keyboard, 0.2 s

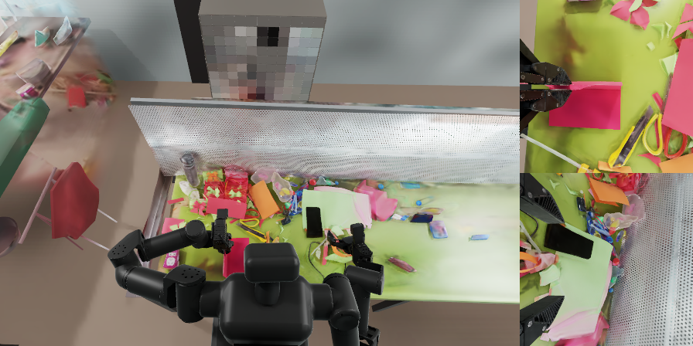R 396 1225 490, -16 60 78, 98 -2 21, 108. L -133 1280 397, 0 100 0, 100 0 4, 9. Camera 1398, 2 84 54, 100 -2 0

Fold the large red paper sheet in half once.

L> d27 f7 x9
